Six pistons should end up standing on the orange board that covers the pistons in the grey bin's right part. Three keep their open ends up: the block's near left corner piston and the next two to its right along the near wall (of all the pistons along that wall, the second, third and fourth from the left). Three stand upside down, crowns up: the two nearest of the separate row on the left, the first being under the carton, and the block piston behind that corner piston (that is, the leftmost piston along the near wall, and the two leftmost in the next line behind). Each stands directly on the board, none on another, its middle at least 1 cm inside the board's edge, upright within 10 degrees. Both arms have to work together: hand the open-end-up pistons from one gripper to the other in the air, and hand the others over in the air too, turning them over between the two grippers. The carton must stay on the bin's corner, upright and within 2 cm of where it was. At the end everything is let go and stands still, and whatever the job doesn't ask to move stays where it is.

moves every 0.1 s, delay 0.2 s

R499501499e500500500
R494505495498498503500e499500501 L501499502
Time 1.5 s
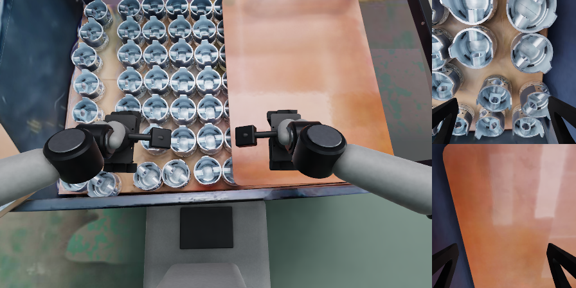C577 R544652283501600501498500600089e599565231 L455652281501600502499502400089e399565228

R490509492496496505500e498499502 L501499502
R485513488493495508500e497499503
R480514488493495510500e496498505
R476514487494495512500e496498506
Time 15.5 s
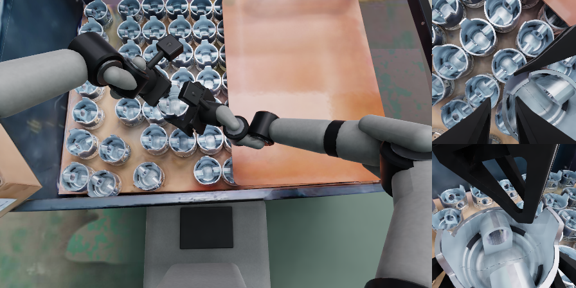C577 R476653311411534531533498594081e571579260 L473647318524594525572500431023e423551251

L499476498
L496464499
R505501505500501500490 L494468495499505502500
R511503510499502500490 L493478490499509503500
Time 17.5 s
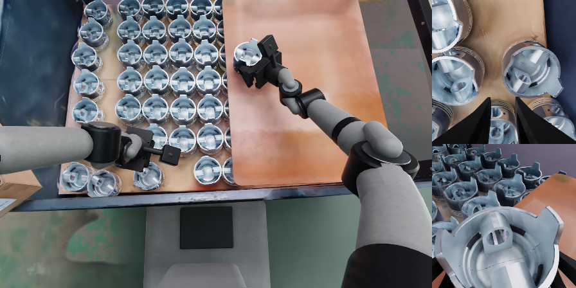C577 R526674356434537565571501571081e567596261 L457675278500600495477495403024e423551248

R499503500 L499506500
R500502499 L497501500
R498502498 L497499503
R498502498 L497499503
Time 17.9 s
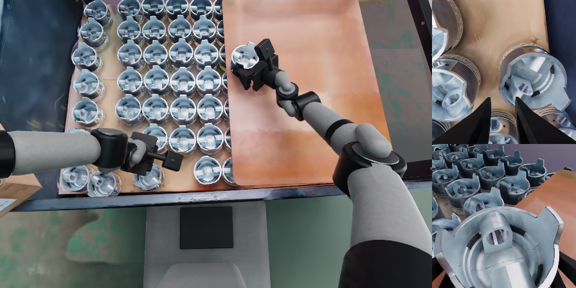C577 R526675357434537565571501571081e565598261 L458678277501600495476495403024e422555249

R500502499 L498499503
R500502499 L498498503
R498502499 L498499502
hold
hold
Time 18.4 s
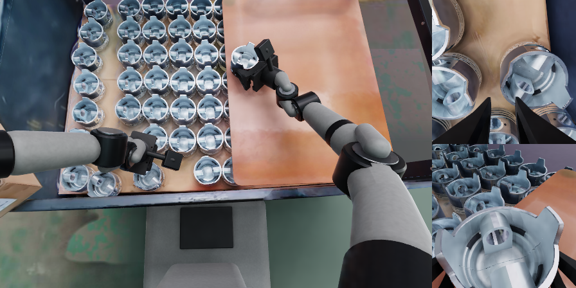C577 R526675357434537565570501571081e565598261 L457678277500600495476495403024e422555249

hold
hold
R500501499499500500514 L500501499501504499500
R500500499499500500510 L501503498501508499500
R501501499499500500508 L501508496500506499500
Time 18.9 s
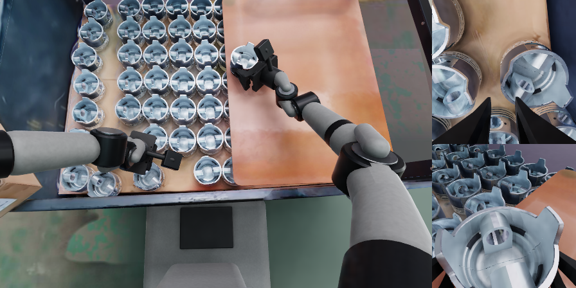C577 R525675357434537565570501571081e565598261 L457677278500600496475496403024e422555249

R501502499 L500512495
R501502499 L502515497e494516503
R501501499 L503517496e494519502
R501502499 L501516497
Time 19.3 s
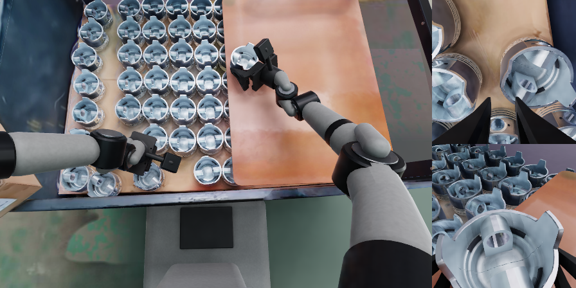C577 R525674357433537565570501571088e565598261 L458682277501600497469497405024e421558250

L498515497
L500513499
L503511500
L504507502501501499476
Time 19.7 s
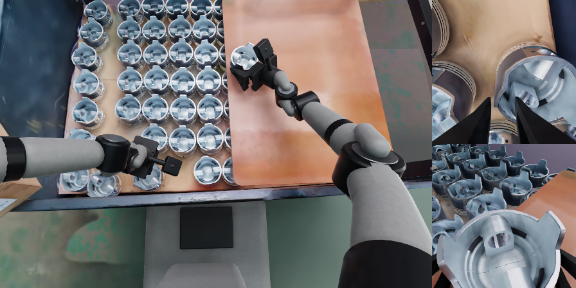C577 R525675357433537565570501571088e565598261 L457687276500600495470495405024e420563251

L504503502501501499476e498505500
L503501500500501499489e497504499
L503501500500500499490
L502501499500500499490
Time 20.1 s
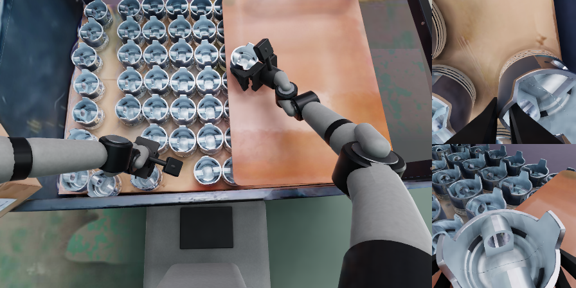C577 R525675357433537565570501571088e565598261 L457688277500600496469496405011e420564251

L502501499500500499490
L502494499
L501487499
R502498499 L501470501
R504496497 L497456505
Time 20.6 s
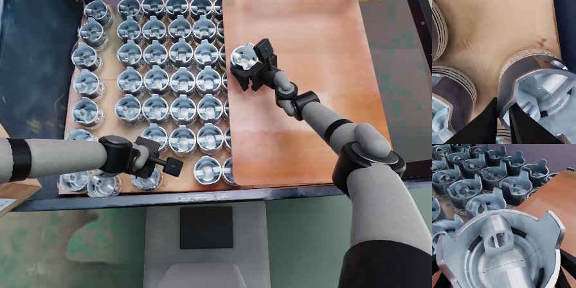C577 R525675357433537565570502571088e566598261 L458685276501600495469496405011e419560249

R508491493 L496450508501498501490
R513487491 L497450507501497501490
R517478489 L502459515501488501490
R518472488 L507467526501481501490
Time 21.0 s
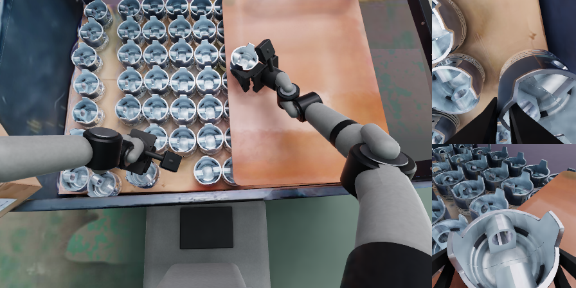C577 R527671353433537564570503572089e571593258 L458667278501600495474496404011e418551245

R516464486 L512476535502475501490
R514460483502500499500 L511481536501471501490
R495467472502497499500 L515485536501472500490
R479474464502495500500 L516486534500472500490
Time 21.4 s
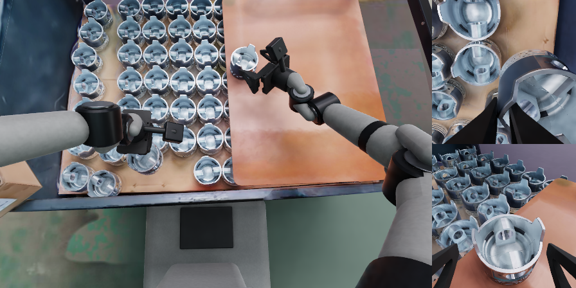C577 R531658345432537564569502572089e580582254 L462657292501600497512497401011e420550247

R462480455502492501500 L516485535501471501490
R454484452503490501500 L517484536501471501490
R453485451503490501500 L517486533501473500490
R454483453503491501500 L516487532501474500490
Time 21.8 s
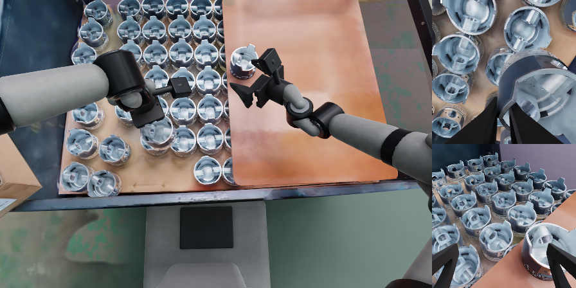C577 R517653328426536557561502579089e584574250 L467651305501600498549498413011e425556254

R455484455503491501500 L512491522500482501490
R456485456503491501500 L509493515500489500490
R468488468503494501500 L506496505499495500490
R475491478502495501500 L504496504e508491501
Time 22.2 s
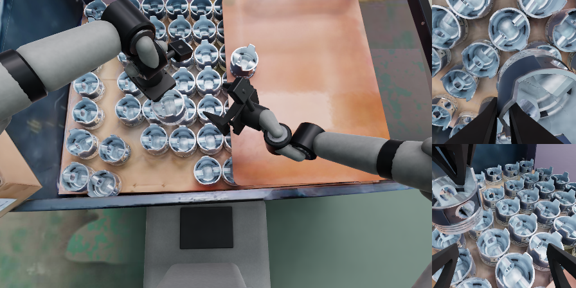C577 R498647307419534548551500586089e584570249 L471648315501600498572498430011e431561261

R489495492 L502496502e506490499
R496497498 L503495503
R498498498 L504495503
R498499498 L504496502
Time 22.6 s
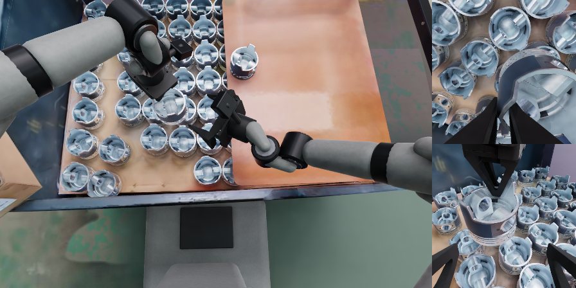C577 R494646304417533546549499587089e583569250 L470648315499600498572500431011e433561261

R498499498 L503496502
L502497502
L502499501
hold
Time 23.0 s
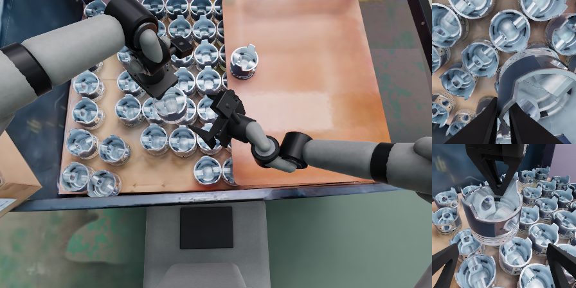C577 R494645304417533546548499588089e583569250 L471647316499600499572499431011e433560261

hold
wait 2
R485503502
R470506505
R465509510
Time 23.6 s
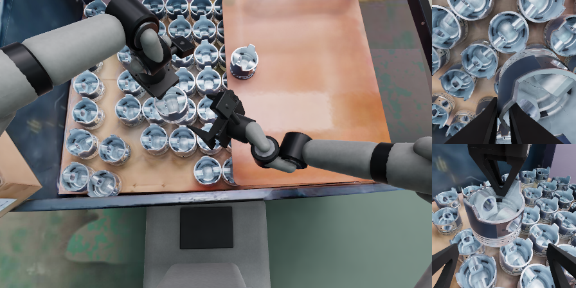C577 R492645303417532546548498588089e581570251 L471647316500600499572499431011e433560261

R471512515
R479513515
R481510512
R486508509
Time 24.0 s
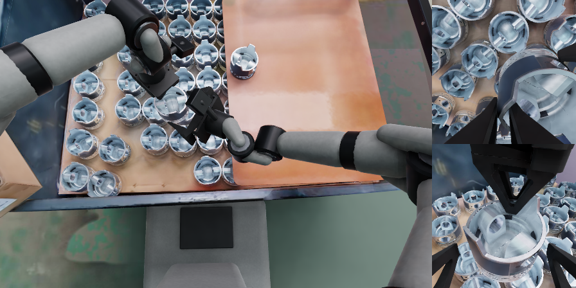C577 R479649307416532545547498588089e575576257 L471647316500600499572499431011e433560261

R490507508
R496505505499501500479
R499503503499501500479
R500502500499500500488
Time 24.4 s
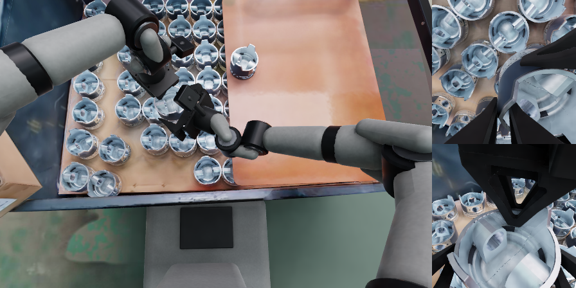C577 R475650311417532546548497588081e572579259 L471647316500600499572499431011e433560261

R500502500499500500488
R500502500499500500488
R500503500
R500502500
R499502499
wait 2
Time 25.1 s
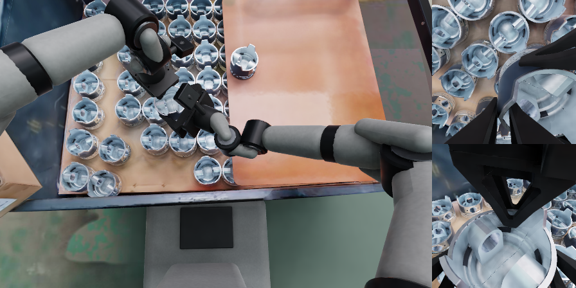C577 R475650311417532546548498588081e571580260 L471647316500600499572499431011e433560261

L500500500500500500515
L500500500500500500515
L500500499500500500512
R501495503 L499503497
R500492505 L499504497
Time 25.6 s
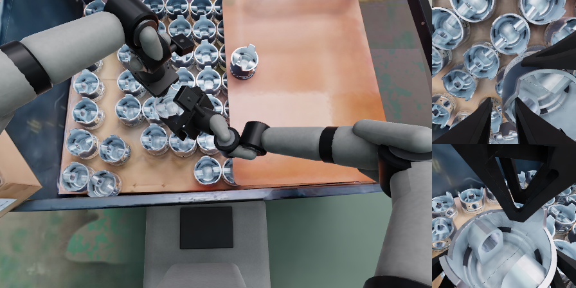C577 R475654309417534544547500588081e571580260 L471646316500600500572500431023e433560261

R500493505 L498503498
R501495504 L498502499
R501498502 L498496499
L498491499
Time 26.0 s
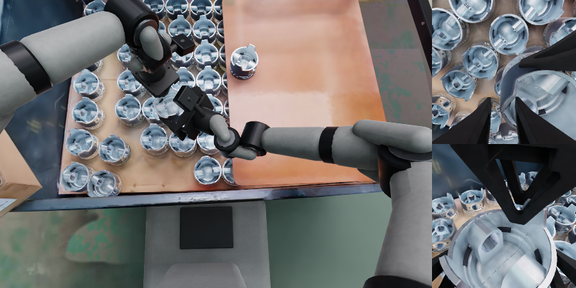C577 R475652310417533545548499588081e571580260 L472646316500600499572499431023e433559261

L498477498
L496464498
R509499504500501500490 L491470495500502501500e499472488
R518499508 L486483492499504502500e497475487
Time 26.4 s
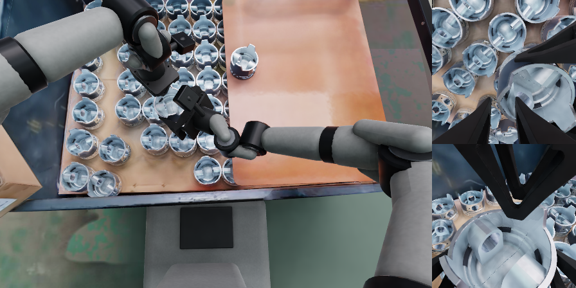C577 R475652310417533545548499588081e572579259 L471638315500600499571499430023e433555259

R539498517499503500490 L478504485498506503500
R556498524498504499490 L473517482498508504500
R569499530499505498490 L469525477497508504500
R571498530499506499490 L471526478497508504500
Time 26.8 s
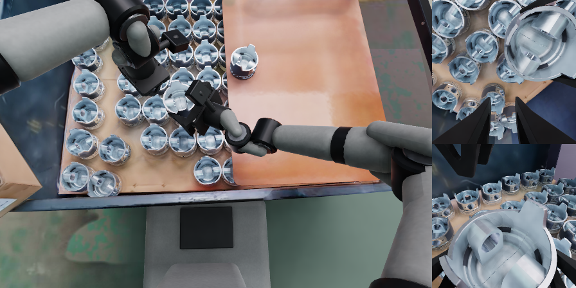C577 R490651317418533547550501587081e577577255 L463640308495600496564500423023e430550255

R569498528499506500490 L472525478496508504500e490498491
R568498527499505500490 L473525478496508504500e492498492
R568499527498505499490 L472523479497509504500
R569500526497505499490 L473521481498509504500
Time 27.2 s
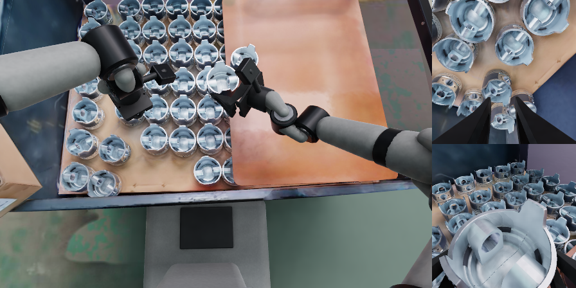C577 R514649328421534551555501584081e584573251 L454650299490599492555499416023e425550252

R565504525498504500490 L472523479497508504500
R563508523498505500490 L473524479497508504500
R544528513497504500490 L473525478497509504500
R527545505497502500490 L473526476496509504500
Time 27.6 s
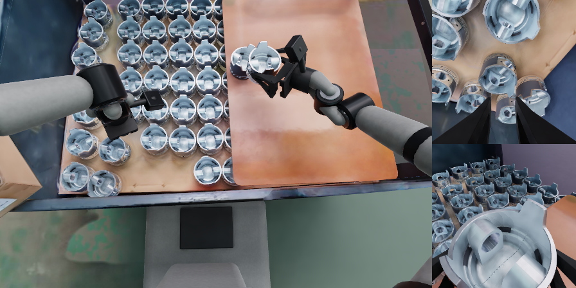C577 R541649340424535555560502580081e586576249 L443659292482598491543500410023e422551249

R506553498 L474525477496508504500
R492556492498498501490 L475525479497507503500
R490542493 L482525484497505502500
R494526497 L487524489498503502500
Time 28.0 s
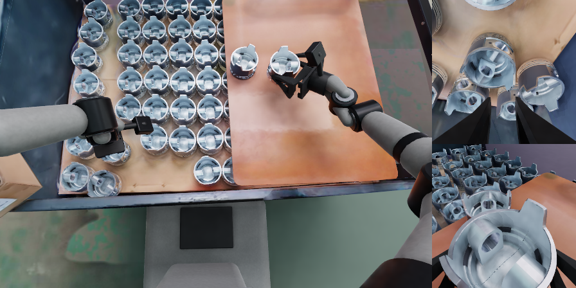C577 R550667342426536557562502579081e583586251 L433670283476597489531497405023e420554248

R497511500 L494518497
R499506500 L499512499
R497504498 L500506501
R497502499 L500502503
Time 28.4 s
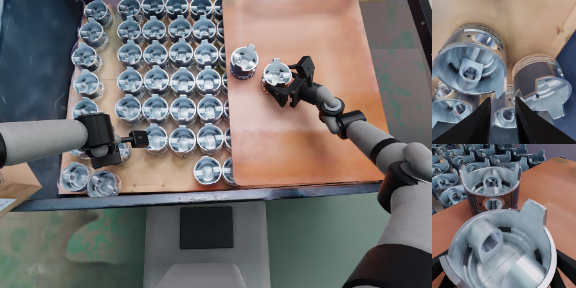C577 R549673341426536557562503579081e580594252 L430677279475596487530495405023e419558249

R498501499 L499500504
R498502499 L500500503
R498502499 L500500503
R498501499 L500500503
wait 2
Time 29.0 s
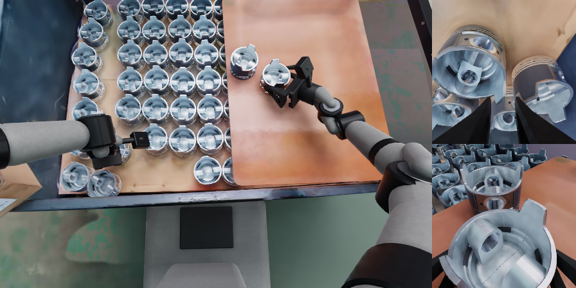C577 R548673341426536557561503579081e580594253 L429678279474596487529495404024e419559249

hold
hold
R500501499499500500514 L500504500
R500501499499500500510 L500509499500501500500
R501502499499500500508 L500514498
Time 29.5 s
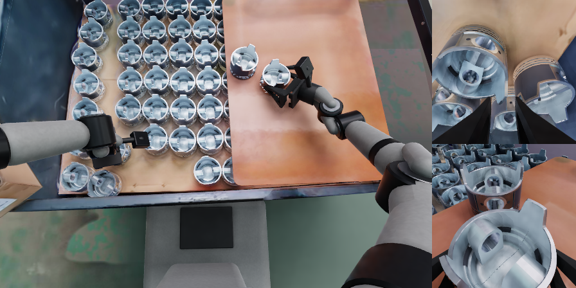C577 R548673342426536557561503579085e580594253 L429679279474596488529496404024e419560250

R500502499 L501516498
R502501497 L501516498
R504498496 L503515500
R508492494 L502513501
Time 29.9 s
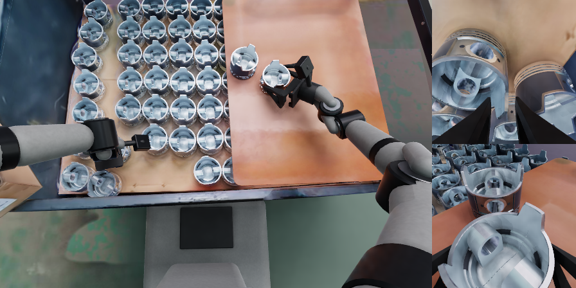C577 R548673342425536556561503579088e580593252 L429684278474596488528495404024e420564251

R515489492 L502511501
R519482490 L502506500500500500476
R520476489 L502501501500500500476
R520467489 L502493502500500500489
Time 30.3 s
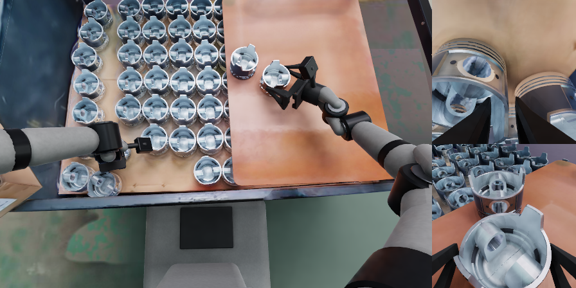C577 R551668338425536555560504580089e584588250 L429689278474596488528495404012e420567252

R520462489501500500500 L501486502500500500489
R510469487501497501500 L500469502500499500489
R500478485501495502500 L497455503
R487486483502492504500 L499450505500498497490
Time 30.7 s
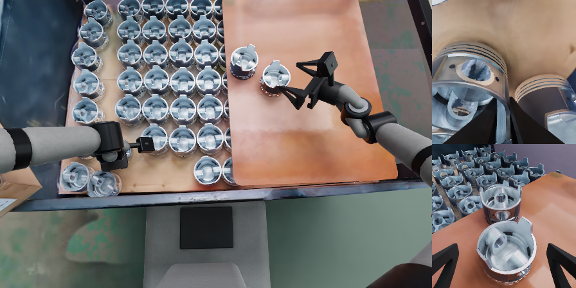C577 R557654334423534554559503581089e590579245 L432685279475596489526495403012e420563251

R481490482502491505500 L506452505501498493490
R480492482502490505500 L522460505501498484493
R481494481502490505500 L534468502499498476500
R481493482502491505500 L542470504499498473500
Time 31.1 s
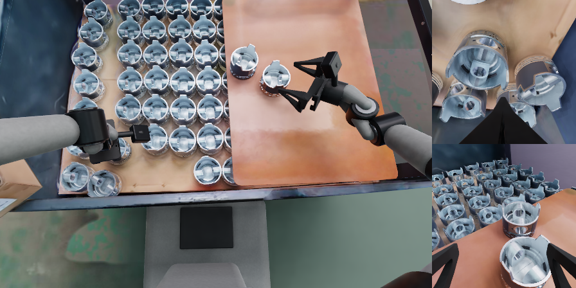C577 R549648327414526543546504589089e592576242 L438665282491599490526492404000e417550243

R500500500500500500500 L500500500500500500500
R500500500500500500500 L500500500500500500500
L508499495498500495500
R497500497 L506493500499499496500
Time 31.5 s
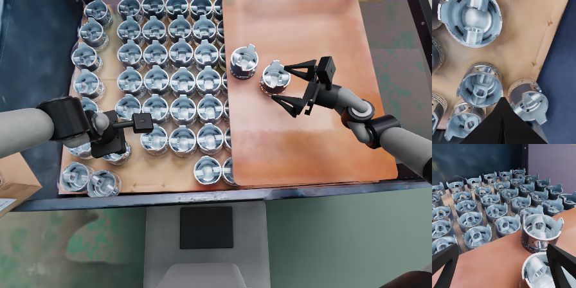C577 R546647324412524540542504591089e592576242 L443663283502599490525490404000e415546239

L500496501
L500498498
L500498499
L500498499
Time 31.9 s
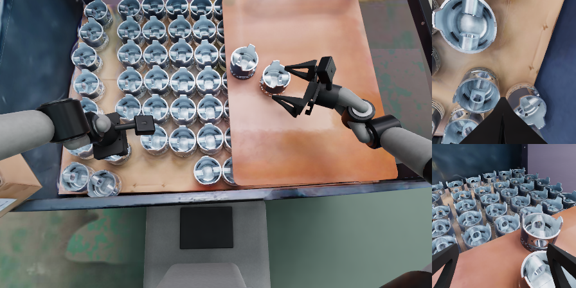C577 R545647324411523540541504591089e592576242 L445662283506599490524489404000e415547239

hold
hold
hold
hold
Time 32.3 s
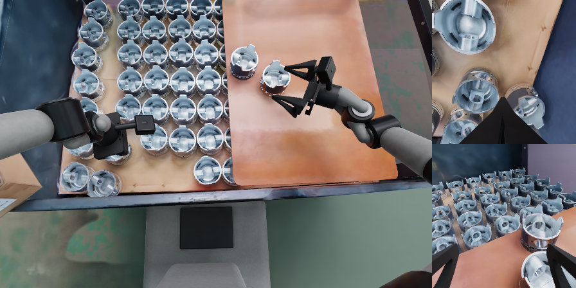C577 R545647324411523539541504591089e592576242 L446661283507599489525488404000e415547239

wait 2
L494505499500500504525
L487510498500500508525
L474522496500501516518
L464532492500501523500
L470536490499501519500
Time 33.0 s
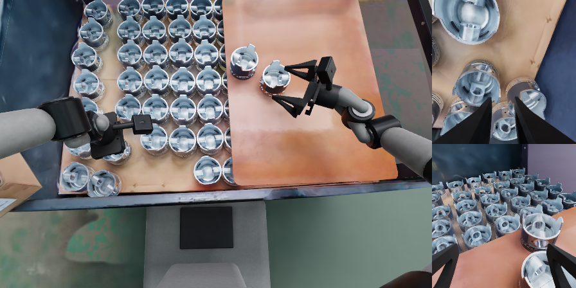C577 R545647324411523539541504591089e592576242 L437665282490599489529492405024e417550242

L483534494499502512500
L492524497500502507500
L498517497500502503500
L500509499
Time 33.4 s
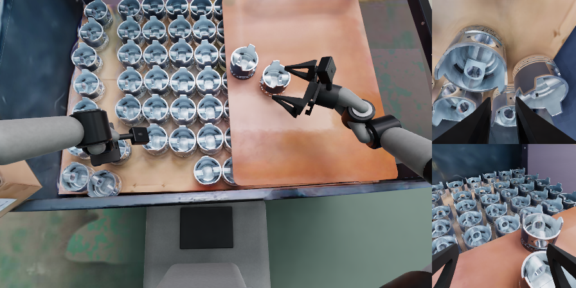C577 R545647324411523539541504591089e592576242 L430676280475596487530495405024e419556248

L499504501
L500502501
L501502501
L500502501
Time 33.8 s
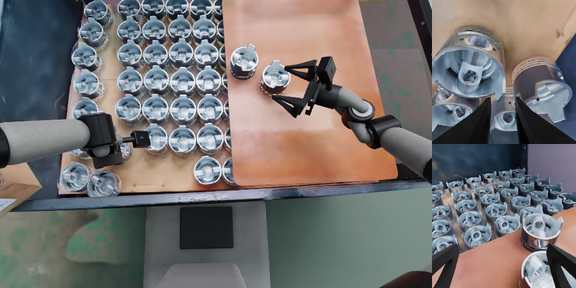C577 R545647324411523539541504591089e592576242 L430677279475596487529495405024e419558249

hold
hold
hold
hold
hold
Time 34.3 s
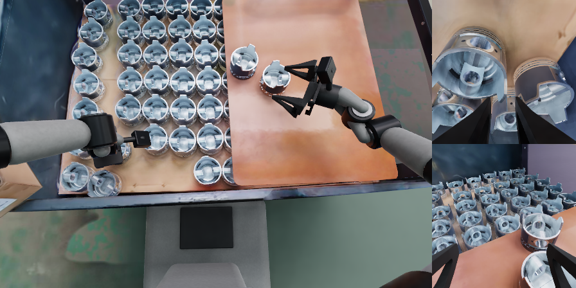C577 R545647324411523539541504591089e592576242 L430678280474596488528496404024e420559250

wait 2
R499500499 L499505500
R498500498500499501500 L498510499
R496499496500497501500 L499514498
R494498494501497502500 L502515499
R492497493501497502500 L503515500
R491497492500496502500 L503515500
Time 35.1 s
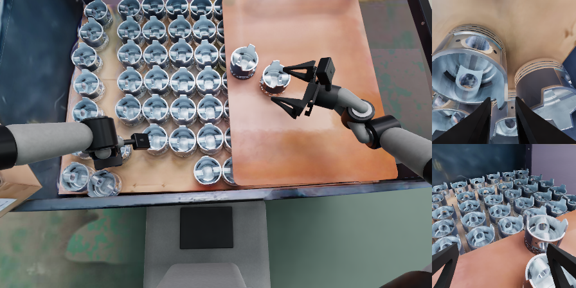C577 R543645322409521536538503592089e592576242 L428683279473595488528496404024e420563251

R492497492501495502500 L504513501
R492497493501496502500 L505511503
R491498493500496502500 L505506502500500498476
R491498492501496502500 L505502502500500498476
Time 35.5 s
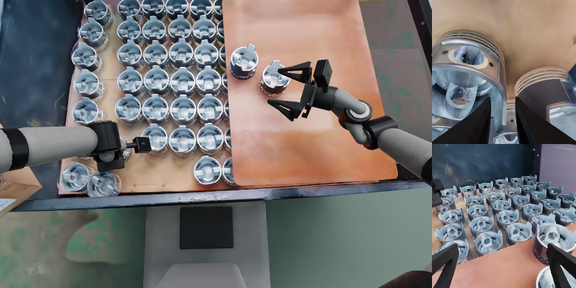C577 R540644319407518531532503595089e592576242 L428688278473595488528496404018e420566252

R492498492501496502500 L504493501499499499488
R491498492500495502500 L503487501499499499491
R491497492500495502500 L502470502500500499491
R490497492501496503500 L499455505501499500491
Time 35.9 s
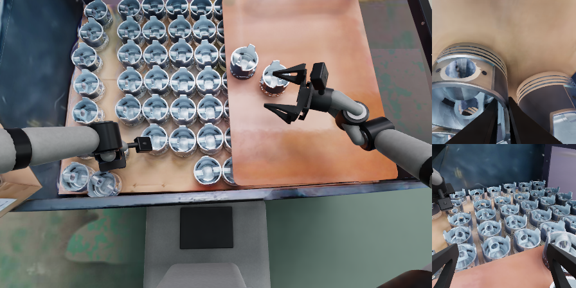C577 R537643316404515525526503597089e592576242 L430686279474596488526495404010e420563251

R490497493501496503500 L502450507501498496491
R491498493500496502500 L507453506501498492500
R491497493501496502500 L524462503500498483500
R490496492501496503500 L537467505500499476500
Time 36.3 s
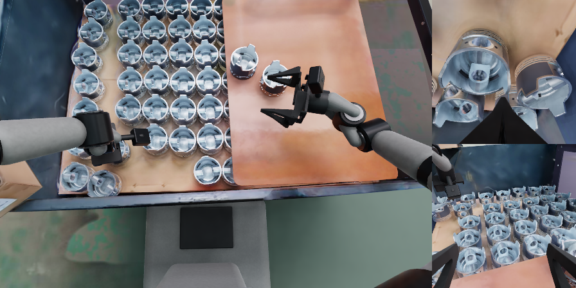C577 R534642313403513521521503598089e592577242 L432670281479597489527495404000e419553246

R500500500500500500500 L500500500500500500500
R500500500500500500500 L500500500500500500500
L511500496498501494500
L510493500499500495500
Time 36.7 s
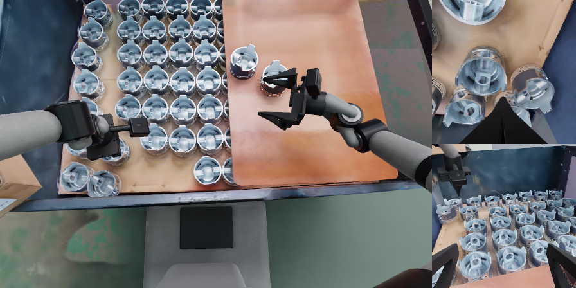C577 R532641311402511518518502598089e592577242 L437666281491599489526491404000e417547241

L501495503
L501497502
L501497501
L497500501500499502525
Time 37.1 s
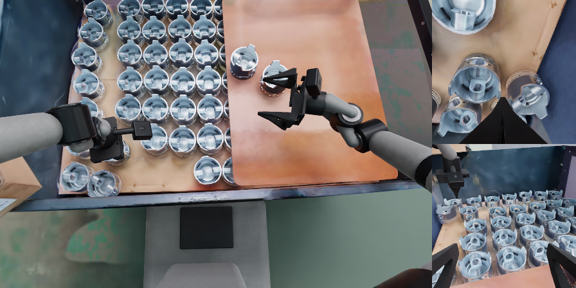C577 R532641311402511518518502598089e592577242 L440665281495599488525490404000e416548241

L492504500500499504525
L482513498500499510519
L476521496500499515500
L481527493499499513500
